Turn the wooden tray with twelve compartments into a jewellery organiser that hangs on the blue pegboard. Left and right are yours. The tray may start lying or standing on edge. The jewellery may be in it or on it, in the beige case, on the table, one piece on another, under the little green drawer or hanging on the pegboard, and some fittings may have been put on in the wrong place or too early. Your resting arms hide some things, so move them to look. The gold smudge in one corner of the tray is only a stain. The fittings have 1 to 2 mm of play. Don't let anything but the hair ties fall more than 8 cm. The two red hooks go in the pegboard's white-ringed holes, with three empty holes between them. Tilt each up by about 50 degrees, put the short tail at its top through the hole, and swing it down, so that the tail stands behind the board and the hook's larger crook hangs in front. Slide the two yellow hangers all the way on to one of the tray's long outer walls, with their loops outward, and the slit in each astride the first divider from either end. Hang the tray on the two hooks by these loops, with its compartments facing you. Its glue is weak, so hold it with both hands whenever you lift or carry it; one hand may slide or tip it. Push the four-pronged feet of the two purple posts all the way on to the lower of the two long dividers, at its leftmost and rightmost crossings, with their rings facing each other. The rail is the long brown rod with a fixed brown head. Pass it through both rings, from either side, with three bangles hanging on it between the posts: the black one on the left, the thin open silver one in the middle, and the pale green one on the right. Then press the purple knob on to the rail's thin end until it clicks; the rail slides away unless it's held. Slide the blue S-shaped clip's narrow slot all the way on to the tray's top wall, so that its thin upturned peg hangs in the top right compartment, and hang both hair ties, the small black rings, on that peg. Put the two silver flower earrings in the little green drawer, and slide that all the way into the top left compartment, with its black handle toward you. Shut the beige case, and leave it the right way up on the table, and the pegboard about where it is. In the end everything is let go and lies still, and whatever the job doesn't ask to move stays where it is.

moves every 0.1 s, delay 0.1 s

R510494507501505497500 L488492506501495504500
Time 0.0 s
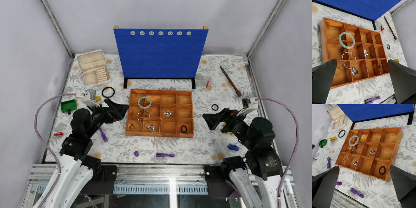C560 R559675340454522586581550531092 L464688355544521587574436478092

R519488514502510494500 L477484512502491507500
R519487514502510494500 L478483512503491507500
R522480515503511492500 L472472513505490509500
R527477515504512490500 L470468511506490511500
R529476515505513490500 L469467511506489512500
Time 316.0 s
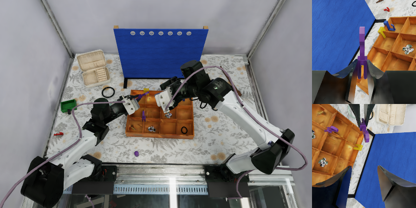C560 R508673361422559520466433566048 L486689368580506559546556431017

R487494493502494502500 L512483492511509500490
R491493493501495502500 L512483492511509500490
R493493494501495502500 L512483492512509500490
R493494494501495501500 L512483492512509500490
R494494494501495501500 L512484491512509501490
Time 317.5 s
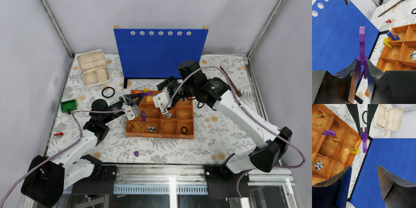C560 R505671360420558519464431563048 L489684366586498551539568438017

R498500496 L506495496502504500490
R499501498 L506495496502504500490
R501503497 L506495496502504499490
R501503497 L506495496501504499490
R501503497 L506495496501503499490
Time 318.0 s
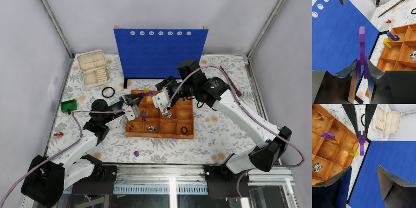C560 R504670360420557518464430562048 L489683366586498550538569438017

R501503497 L505495496501503499490
R501503497 L505495497
R501503497 L504495497
R501503497 L504495497
R501503497 L504495497
R501503498 L504495497
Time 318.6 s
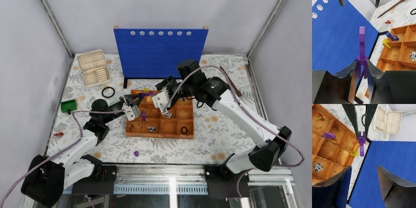C560 R504671360420558517464431563048 L489684365587498550538569438017

R501502499 L504495497
L504495498
L503495498
L503496499
L502497500
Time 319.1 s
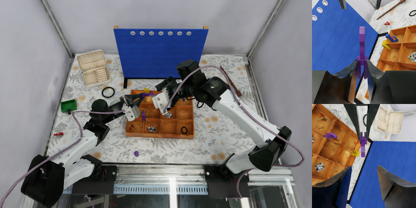C560 R504671359420558517463432563048 L490683365587497549537569438017

L502497500
L501497500
L501497500
L501497500
L501497500
L501497500
L501497500
L501497500
L501497500
L501497501
L500497501
L500497501
L500497501
L500497501
L500497501
L500497501
L500497501
L500497501
L500497501
L500497501
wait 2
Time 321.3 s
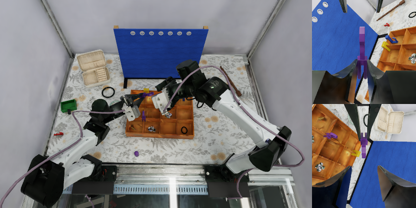C560 R505671359421558516463432563048 L491682365588496548537569438017

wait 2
R498501501500499501500
R496503501500498502500
R495503502500497502500
R493503502501497503500
R492501503501497504500
R494502504501498503500
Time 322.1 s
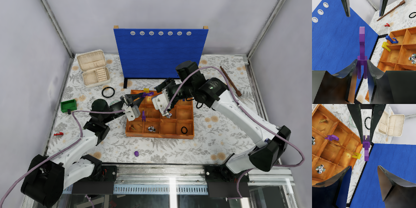C560 R503673359419557513462432562048 L491682365588496548537569438017

R496500504
R497498505
R498499505
R498500504
R499500504
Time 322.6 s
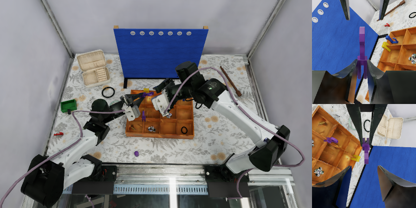C560 R502673359418556513462431561048 L491682365588496548537569438017

R499500504
R499500504
R499500504
R499500504
R499500504
R499500504
R499500504
R499500503
R499500502
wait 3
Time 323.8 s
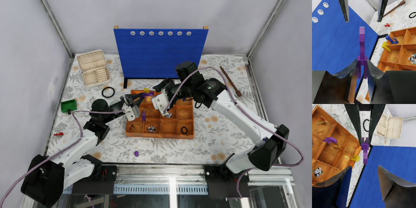C560 R502673360418556513463431562048 L491682365588496548537569438017

R493504501
R487507502
R484510502
R484511502
R486510500
R489508500
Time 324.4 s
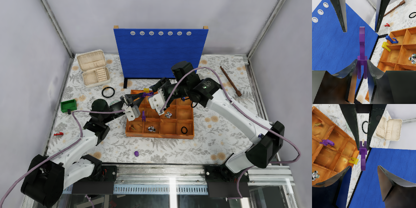C560 R498675361417555512462430560048 L491682365588496548537569438017

R491508501
R493508500499503499500
R493509501499503498500
R493510500499503498500
R493509501499503498500
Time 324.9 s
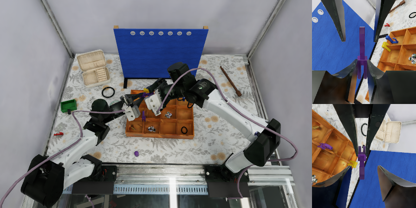C560 R495677362417554512462430560048 L491682365588496548537569438017

R495507500499503499500
R497505500499503499500
R499504499499503499500
R499504499499503498500
R499505499499503498500
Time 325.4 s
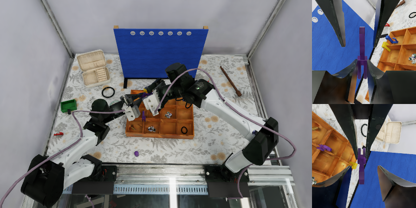C560 R494678362417554512463429560048 L491682365588496548537569438017

R499505498499502498500
R499504498499502498500
R500504498499502498500
R500504498499502498500
R500504498
R500504498
R500504498499502498500
R500504498
R500503499
R501503500
R501503500
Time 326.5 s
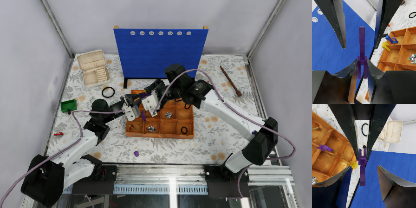C560 R493678362418555513463430561048 L491682365588496548537569438017

R501502500
hold
hold
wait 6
R501500499500500500460
R501500499500500500460
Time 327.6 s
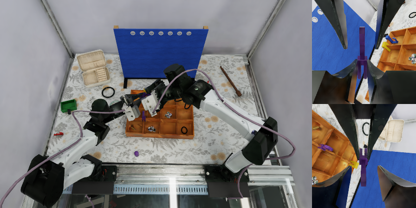C560 R493679362418556513463431561036 L491682365588496548537569438017

R500500499500500500465
R500500500500500500493
R500500500500500500494
R500500499500500500494
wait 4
L500500500500500500514
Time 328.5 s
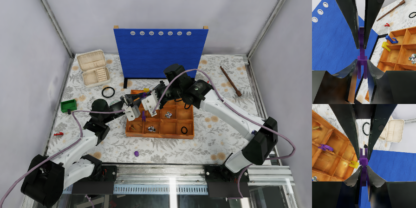C560 R493679362418556513463431562008 L491682365588496548537569438017

L500500500500500500513
L500500500500500500511
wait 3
L493501496
L486501492
R512499506496504499494 L474502485
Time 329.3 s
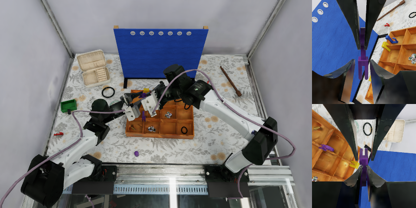C560 R493679361418556513462431562008 L490681365587496548537569438029

R523499511492508498494 L465506477
R529503514487514496494 L460509483495497500500
R530502516484517497494 L464514488489496500500
R524499515484519498494 L470522497480493498500
R520499514483520498494 L473526503475490496500
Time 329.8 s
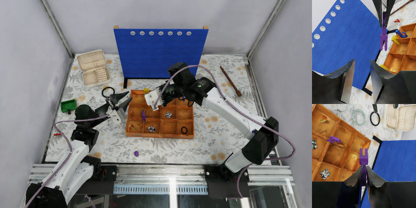C560 R501682365423562516469442575008 L474677361582493556544570444029

R518503515483521497494 L475524507474488494500
R518506515482522496494 L475516508475486493500
R519507514482523496494 L473511509477483493500
R519506513482524497494 L471511509478481493500
R518505513483524497494 L470511507478480493500
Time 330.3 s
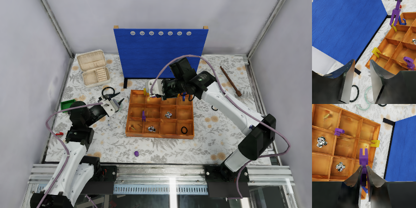C560 R507686368431570520487461591008 L465682365571505570559550436029

R518505512484525497494 L469513506478480492500
R517504512485525497494 L469512505479479492500
R517505512485525497494 L470513503480479492500
R517504512485526497494 L470513500480478492500
R516504512486526497494 L469512499481478492500
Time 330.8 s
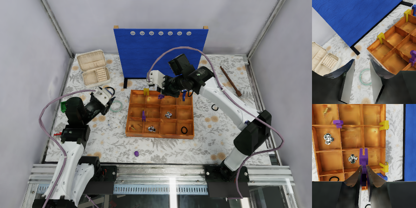C560 R512689371441577523512480597008 L454685367553518583577531444029

R516504511486527497494 L468510496482477492500
R516504510487527497494 L468510495482477492500
R516504510487527498494 L469510492483477493500
R517504511488527498494 L469510490483477493500
R516504510488528497494 L469511487483476493500
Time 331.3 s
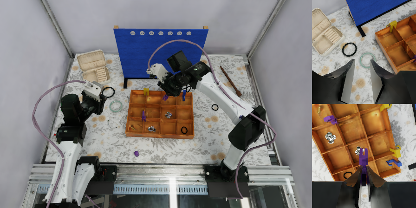C560 R517693373453584526540495591008 L443687366532531589591515462029

R515503510489528497494 L469511485483476493500
R515503510490528497494 L469510483484475494500
R516504509490528497494 L469510481485475494500
R517504509491529497494 L469509479485475495500
R516504509491529497494 L469509476485474495500
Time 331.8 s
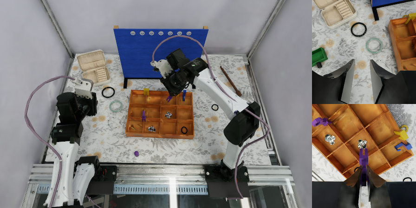C560 R521696375465590527566504575008 L433688361509546589599505487029

R516504509492529496494 L470507474486474496500
R515504509492529496494 L471507472486474497500
R516505509493529496494 L479507479489481497500
R517506508493530496494 L487506486493487498500
R517506507494530495494 L493506492496493499500
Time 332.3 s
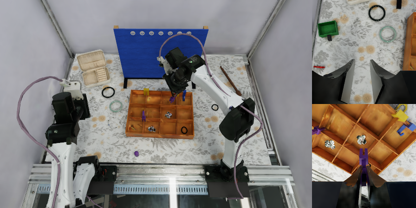C560 R524699376478594526587507549008 L424689354489557582599502512029

R517506507495530495494 L496504496498496499500
R517507507496530495494 L497502498
R517508506497530495494
R518513503497531494494
R518518499498531494494
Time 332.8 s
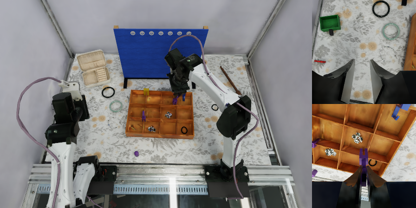C560 R527703377491596526598505518008 L423690353487558580599502515029

R515523491498524494494
R512523486499516495494
R507513488502509498494
R501501492506505501494
R499493496508503502493
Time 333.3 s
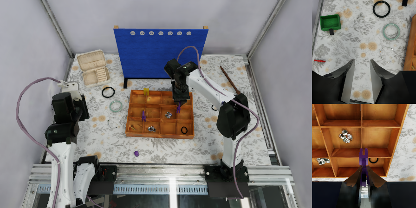C560 R532715370503598518600497498008 L423690353487558580599501516029

R499491498508502502493
R500493499507501501493
R501495498506501501493
R501495498505501500493
R501494497505501500493
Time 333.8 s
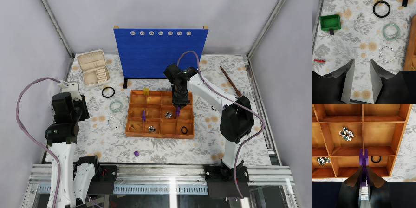C560 R531717368502598520600499496008 L423690353486558580599501516029

R501493499506500501493
R502492500505500501493
R502490502505500500493
R501488505505500500493
R501488505505500500493
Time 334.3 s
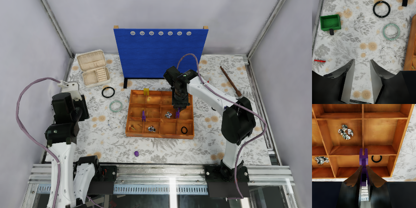C560 R531718366502598520600499496008 L423690353486558580599501516029

R501488505505500500493
R501488505505500500493
R501488505505500500493
R501488505505500500493
R501488504505500501493
R500489504504500501493
R500492503503500501493
R499497502
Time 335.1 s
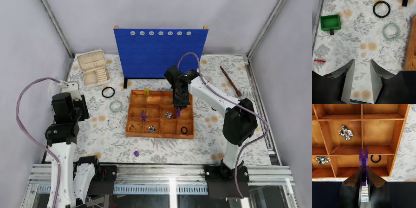C560 R532716367502597524600499496008 L423690353486558580599501516029

R499498502
R499498502
R499498502
R499498502
R499498502
R499498502
R499498502
R499498502
R499499502
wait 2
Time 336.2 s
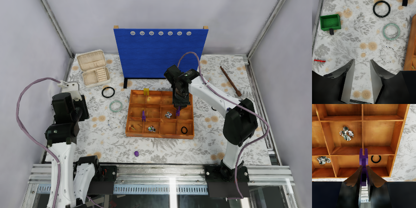C560 R531715367502597525600499496008 L423690353486558580599501516029

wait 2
R500502497
R500503495
R499505492
R500506490499500501493
R502507491
R503507492
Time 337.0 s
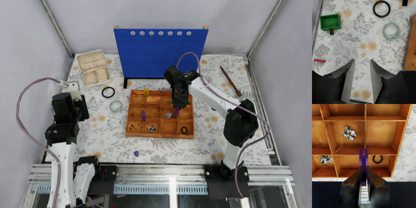C560 R530715367500596526600501497008 L423690353486558580599501516029

R503507494
R503508494
R503507493
R503507493
R503507493
R503507493497501499493
R503507494
R503507494
R503507493
R503507493
R503507493
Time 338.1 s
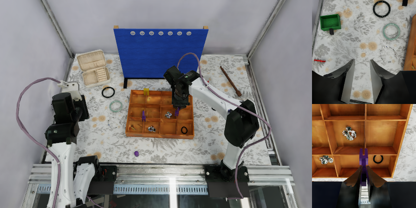C560 R530715367500596527600501496008 L423690353486558580599501516029

R504507493
R504507494
R503506494
R503505495
R503505495
R503505495
R502505495
R503505495
R502504495
R502504496
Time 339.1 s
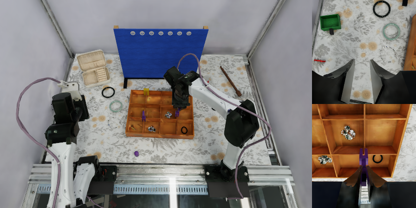C560 R531716366501597526600500496008 L423690353486558580599501516029

R502504496
R502504496
R502504495
R501504495496500500493
R501504495497500500493
R501503495497500500493
R501503495497500500493
R501503495497500500493
R501503495497500500493
R501503495497500500493
R501503495497500500493
R501503496497500500493
R502503496
R502503497
R502503498
R502503498
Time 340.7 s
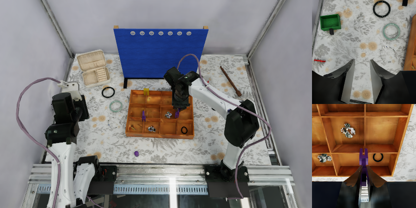C560 R530716365500597524600501496008 L423690353486558580599501516029

R502503499
R502502499
R502501500
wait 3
R501502500
R501502500498500499493
R501502500
R501502500
R500502501
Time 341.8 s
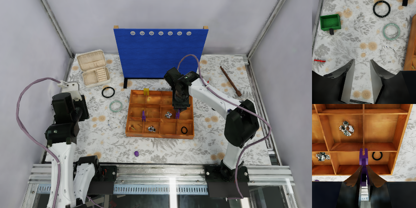C560 R531716364501597522600500496008 L423690353486558580599501516029

R499502502
R499502503
R499502503
R499502502
R499502502
R499502502
R499502502
R499502502
R499502502
R499501502
R499500502
R499499502
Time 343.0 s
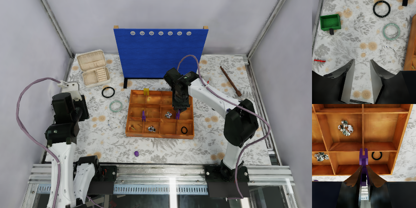C560 R531717364502598521600499496008 L423690353486558580599501516029

R499498503
R499497503
R499498502
R499498502
R499498502
R499498502
R499498502
R499498502
R499498502
R499498502
R499498502
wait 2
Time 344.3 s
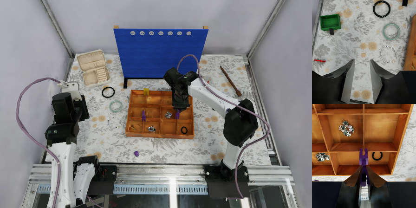C560 R531717364501598522600500496008 L423690353486558580599501516029

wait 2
R500502498
R500504496
R500506494
R501508492
R501510493
R500509496
R500509498
R500509499
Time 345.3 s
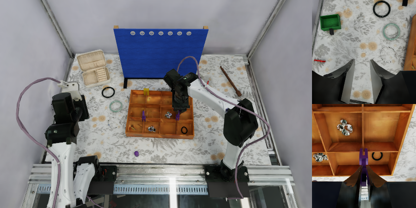C560 R531719363501598520600500496008 L423690353486558580599501516029

R501510500
R501511500
R501509500
R500510500
R500510501
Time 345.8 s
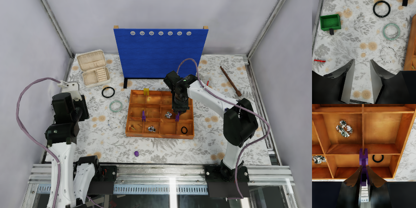C560 R531722363501598520600500496008 L423690353486558580599501516029

R500510501
R500511501
R500513501
R500512501
R500513501
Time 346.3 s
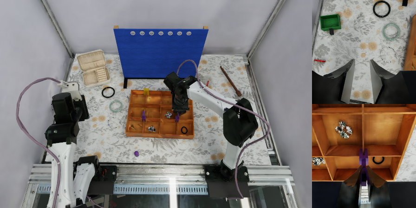C560 R531724363501598520600500496008 L423690353486558580599501516029

R500514502
R500514502
R500515502
R500515502
R500500500500500500493
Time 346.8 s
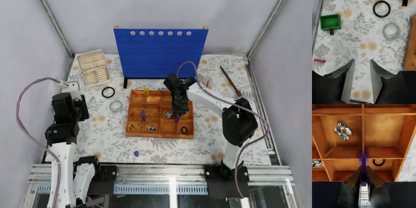C560 R531725363501598520600500496008 L423690353486558580599501516029

hold
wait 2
R499500499500500500534 L503497514498502500516
R499500500500500500534 L507494529497504500515
R500501500500500500529 L507493533497505499511
R500494499 L513489540498507499500
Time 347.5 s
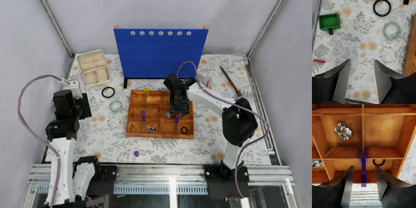C560 R531725363501598520600500496041 L423692358488564576599502514043

R500488498 L517487540500508499500
R499483497 L523484542501510499500
R502473498 L529488542500511499500
R505465498501500500500 L533495538498512498500
R507460497 L536499534497512498500
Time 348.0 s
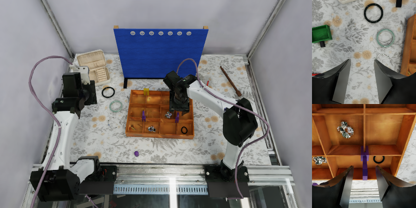C560 R530720364500598520600501496041 L430693373496569572600503504043

R516458497503500502500 L540501526496512498500
R526456497504501503500 L545502519495513498500
R533454498506501504500 L548503513495514498500
R538454500509501505500 L547505503494513498500
R538458499511499505500 L546507494492513498500
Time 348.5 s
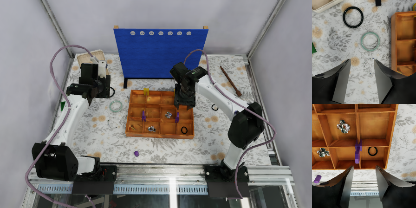C560 R538706365498597525600504493041 L445698380507575566599503487043

R539464498511499505500 L546507488491513499500
R542472494511498503500 L544506480490513500500
R543479493511498502500 L542507472489513500500
R543483493512498502500 L538508466488513501500
R542484494515498502500 L535508463487512502500
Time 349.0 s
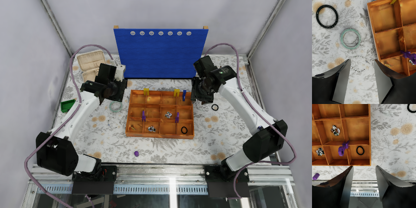C560 R554694364494593537599510491041 L461702375517581557595502469043

R542485495517499501500 L533508461486512503500
R540486496518498500500 L531508460486512503500
R540489495520499499500 L529507459487513504500
R540492495521499497500 L527507457487513504500
R538494495521499496500 L525505458487512505500
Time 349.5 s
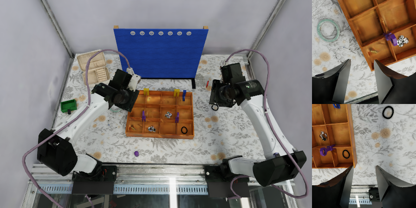C560 R572691359496585553599512488041 L473706363522587543588502452043

R538495495522499494500 L527506458486513506500
R538497496523500492500 L529506458486514507500
R531499498520499492500 L524505463488512506500
R528500498519499491500 L526510471489510506500
R527499500519499490500 L529514480489509506500
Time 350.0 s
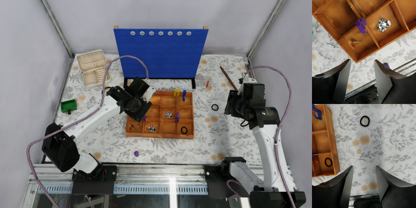C560 R587691353505572569599507485041 L484709352522593530577502437043

R526502500518500490500 L533516485490508506500
R517499503514499492500 L529523489491506505500
R508495508511497494500 L521525491493504503500
R501493512508496496500 L516523494496502501500
R500497512506497498500 L515521496497502500500
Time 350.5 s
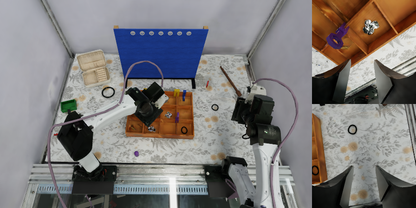C560 R594691350512563577599501484041 L493718351517596521572502431043

R500498510505497498500 L511517493497502500500
R500499509504498499500 L507517492496501501500
R500499509504498499500 L504516492496500501500
R500500508504498499500 L503516491496500501500
R500499508504498499500 L502516490496500501500
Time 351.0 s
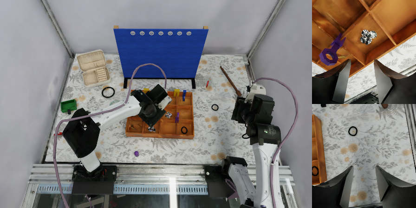C560 R594691350511562577599501485041 L496724352518596522571502430043

R500499508504498499500 L502515490496501501500
R500499508504499499500 L502514490496501501500
R500499508504499499500 L502514490496501501500
R501499508504499499500 L501513489496501502500
R501499508504499499500 L501510489495501502500
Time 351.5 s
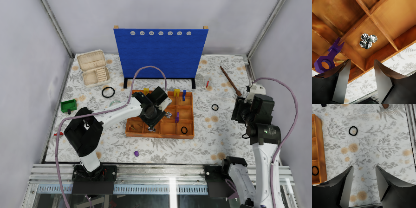C560 R593691350511562578599501485041 L497727352519596522571502430043

R501499508504499499500 L501507489495501502500
R501499508504499499500 L500505489496500501500
R501499508504499499500 L500504489496500501500
R501499508504499499500 L500503489496500501500
R501499508504499499500 L499503489496501501500
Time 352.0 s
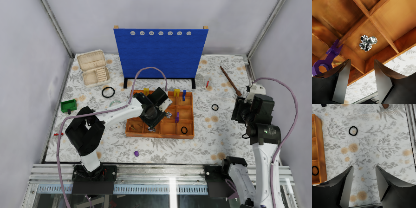C560 R593691350511562578599501485041 L497728352519596522571502430043

R500499508504499499500 L499503488496501501500
R500499507504499499500 L499503488496501502500
R500498505503499499500 L499503488495500502500
R500498504503499499500 L499503488495500502500
R500498504 L499503488495501502500
